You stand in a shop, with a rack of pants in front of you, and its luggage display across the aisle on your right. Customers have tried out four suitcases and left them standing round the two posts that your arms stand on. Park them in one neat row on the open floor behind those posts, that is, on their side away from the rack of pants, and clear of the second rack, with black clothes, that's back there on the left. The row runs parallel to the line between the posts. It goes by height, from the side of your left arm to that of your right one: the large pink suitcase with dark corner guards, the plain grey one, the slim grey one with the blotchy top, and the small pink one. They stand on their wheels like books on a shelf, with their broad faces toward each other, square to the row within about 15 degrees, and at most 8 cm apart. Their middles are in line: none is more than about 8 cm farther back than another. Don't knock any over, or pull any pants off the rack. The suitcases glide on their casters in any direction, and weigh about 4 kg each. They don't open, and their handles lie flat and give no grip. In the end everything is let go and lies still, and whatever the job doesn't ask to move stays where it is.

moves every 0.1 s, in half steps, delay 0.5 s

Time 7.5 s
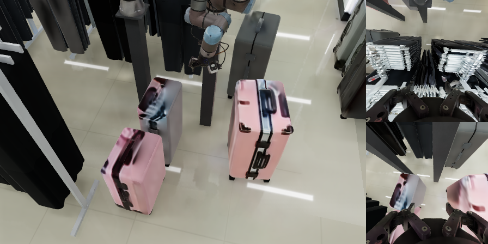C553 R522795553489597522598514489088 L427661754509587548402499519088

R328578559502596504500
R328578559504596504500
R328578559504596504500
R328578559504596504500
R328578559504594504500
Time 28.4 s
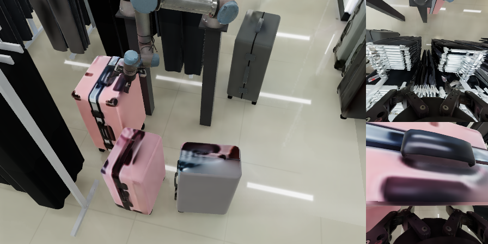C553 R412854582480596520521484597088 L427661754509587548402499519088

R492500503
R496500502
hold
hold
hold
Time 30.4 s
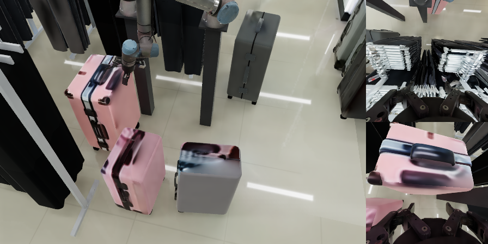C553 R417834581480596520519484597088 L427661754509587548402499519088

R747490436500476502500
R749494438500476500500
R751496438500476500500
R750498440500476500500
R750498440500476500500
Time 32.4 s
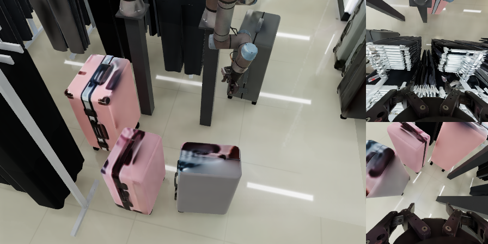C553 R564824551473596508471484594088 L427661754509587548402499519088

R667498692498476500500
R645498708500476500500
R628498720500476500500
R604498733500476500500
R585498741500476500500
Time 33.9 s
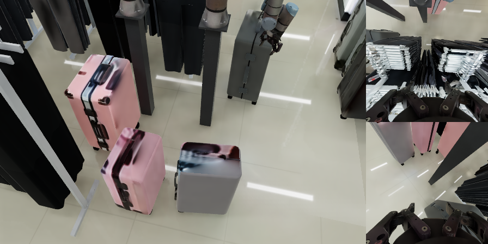C553 R629824637471596498438483577088 L427661754509587548402499519088

R547490757500476500500
R547490757500476500500
R545488757498476500500
R545488755498476500500
R545488755500476500500
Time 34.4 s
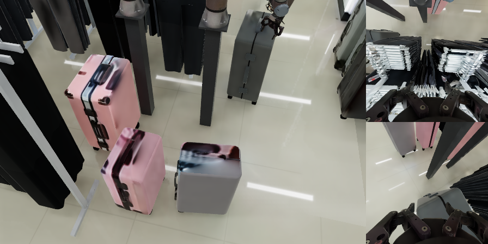C553 R638823674472596494429484568088 L427661754509587548402499519088

R545488755500476500500
R545488755500476500500
R545488755500476500500
R545488755500476500500
R546490753500476500500
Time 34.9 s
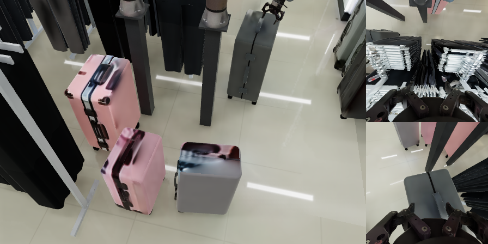C553 R646822712474596490421484559088 L427661754509587548402499519088

R542490734500478500500
R538490716500480500500
R527492670500484500500
R519494629500488500500
R511496584500492500500
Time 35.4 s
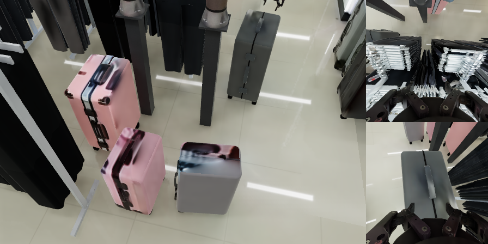C553 R654820750475596487414484549088 L427661754509587548402499519088

R504498549
R501500526
R498500514
R497500506
R498500504
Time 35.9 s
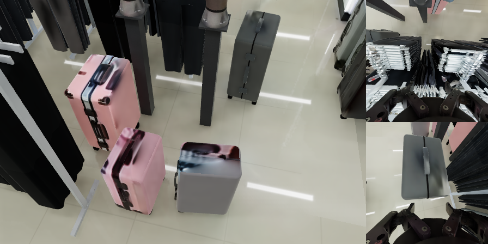C553 R660819780476596485410484540088 L427661754509587548402499519088

hold
hold
hold
hold
hold
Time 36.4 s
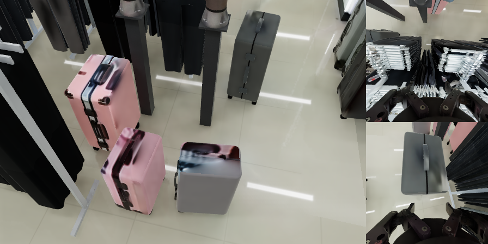C553 R660819784477596485409484539088 L427661754509587548402499519088

hold
R498516500
R498530500
R494574501
R492612503500498500500
R494640503
R494660503
R496658500
R496650496
R492626483
R489606473
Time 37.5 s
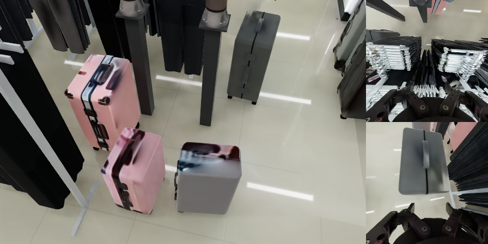C553 R659826785477596484409484539088 L427661754509587548402499519088

R484574460
R483550452
R478530443
R475514441500498500500
R470500430
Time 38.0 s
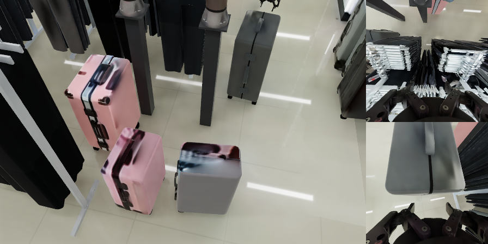C553 R658849784477596484409484538088 L427661754509587548402499519088

R459496415500496500500
R445496387500494502500
R435494368500492500500
R425494344500492500500
R421494328500490500500
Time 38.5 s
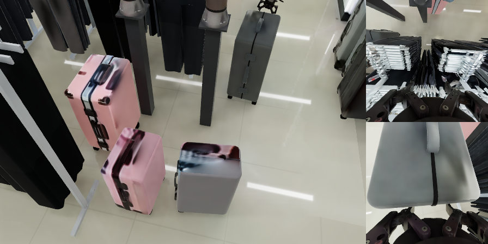C553 R655857777476596484409484538088 L427661754509587548402499519088

R418494316500492500500
R419494308502492500500
R420492304502492500500
R422492300502492500500
R426492298500494500500
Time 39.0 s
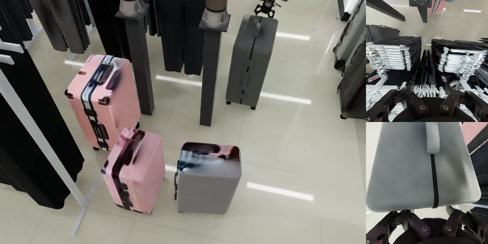C553 R646857760476596483408483535088 L427661754509587548402499519088

R431492297500494502500
R435494295
R437494295
R439494294500496500500
R441494292
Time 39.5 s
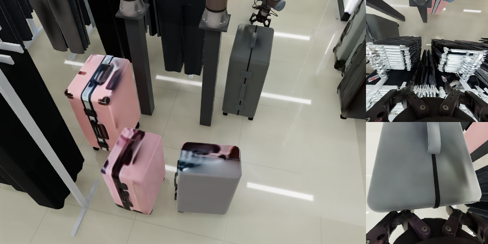C553 R634857731477596483406483531088 L427661754509587548402499519088

R445494292
R447494291
R447496291500500502500
R448496289
R450498289
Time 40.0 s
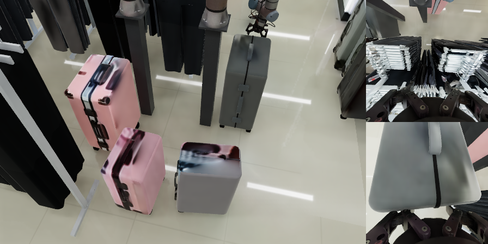C553 R623857700476595482406482529088 L427661754509587548402499519088

R452498289502502502500
R454498289
R454498289502504502500
R455498292
R457498294500506502500
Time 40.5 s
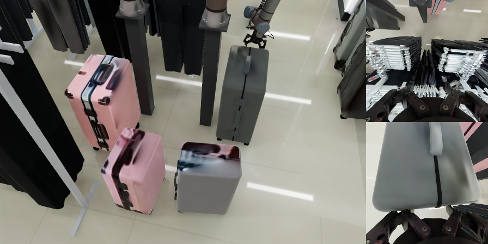C553 R616857668476596482406482528088 L427661754509587548402499519088

R460498306
R463498317500506502500
R467498335
R469498349500506502500
R473498368
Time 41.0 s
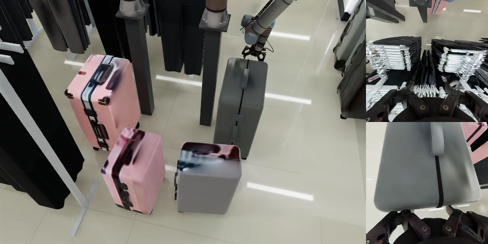C553 R610857637475596484406481529088 L427661754509587548402499519088

R475498384
R481500403500504500500
R485500418
R489500438
R491500455
